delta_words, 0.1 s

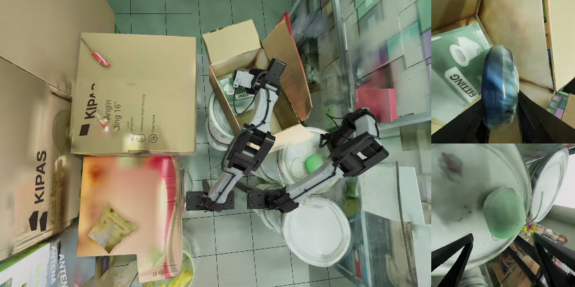R 623 885 64, -6 82 -57, -7 -57 -82, 98. L 223 792 394, -13 79 60, 13 -59 80, 37. Camera 1840, 9 99 12, 100 -9 0

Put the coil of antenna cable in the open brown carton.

R right 0 L left 8 down 13 near 4 tipnear 1 ccw 2 tipleft 4 close 7
